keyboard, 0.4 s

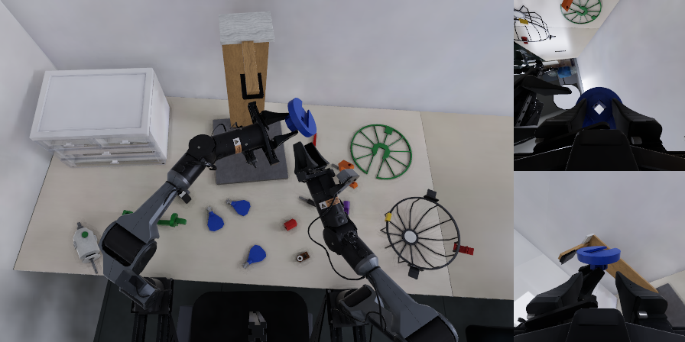R 130 694 341, -35 -18 92, 55 75 36, 56. L 92 691 401, 93 9 37, -35 -17 92, 42. Camera 1088, 2 93 37, 100 -2 0

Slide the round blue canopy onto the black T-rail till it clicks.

R> a7 r3 w16 x1 L> s1 x42
